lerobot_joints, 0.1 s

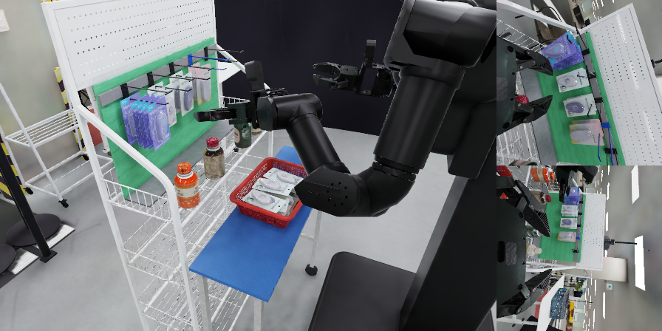R joints 57 -1 -7 -141 -3 -10 11, 340 -233 278, 99 15 7, 14 -99 9, 89. L joints -7 27 -33 -126 27 45 43, 554 122 222, 97 0 -24, -6 -96 -26, 54. Camera 50 872 618, 36 -76 -54, -91 -42 0
{"right_j1.pos": 57.3, "right_j2.pos": -1.1, "right_j3.pos": -7.1, "right_j4.pos": -141.4, "right_j5.pos": -3.1, "right_j6.pos": -10.3, "right_j7.pos": 11.1, "right_grip.pos": 100, "left_j1.pos": -7.2, "left_j2.pos": 26.8, "left_j3.pos": -32.7, "left_j4.pos": -126.3, "left_j5.pos": 27.1, "left_j6.pos": 45.1, "left_j7.pos": 42.8, "left_grip.pos": 60}

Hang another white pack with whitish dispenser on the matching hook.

{"right_j1.pos": 57.3, "right_j2.pos": -1.1, "right_j3.pos": -7.1, "right_j4.pos": -141.4, "right_j5.pos": -3.1, "right_j6.pos": -10.3, "right_j7.pos": 11.1, "right_grip.pos": 100, "left_j1.pos": -4.3, "left_j2.pos": 29.8, "left_j3.pos": -29.9, "left_j4.pos": -133.9, "left_j5.pos": 32.8, "left_j6.pos": 51.7, "left_j7.pos": 41.5, "left_grip.pos": 61}
